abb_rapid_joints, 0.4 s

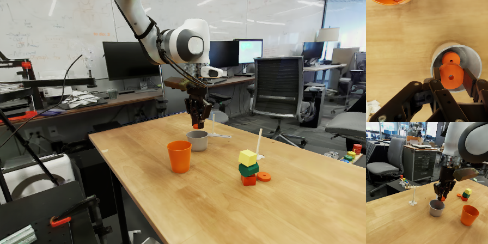R joints 21 32 -1 -104 2 136 20, 610 226 106, -1 2 -100, 3 100 2, 36. Camera 198 -342 337, 50 81 -30, 84 -54 -5
MoveAbsJ [21.4,31.7,-1.5,-104.3,2.3,136.1,19.7], vmax, fine, tool0;
g_MoveTo 36.2;

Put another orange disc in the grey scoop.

MoveAbsJ [23.3,35.0,-2.3,-100.8,0.9,135.6,23.2], vmax, fine, tool0;
g_MoveTo 0.0;
